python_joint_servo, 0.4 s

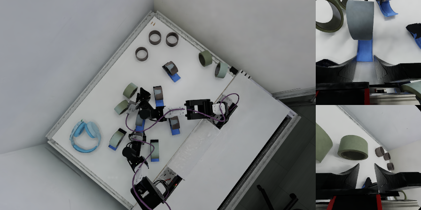R joints 41 128 74 31 53 -28, 476 -64 85, 95 -21 -24, 2 -70 71, 50. L joints -12 104 26 45 41 24, 325 133 23, 48 -78 -40, -85 -52 0, 54. Camera 292 -6 1184, 4 -6 -100, -78 -62 1
right.servo_j([0.720, 2.235, 1.296, 0.535, 0.924, -0.482])
right.gripper.move(0.050)
left.servo_j([-0.214, 1.811, 0.458, 0.779, 0.722, 0.414])
left.gripper.move(0.054)

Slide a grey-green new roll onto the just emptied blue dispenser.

right.servo_j([0.690, 2.276, 1.355, 0.535, 0.891, -0.501])
left.gripper.move(0.030)
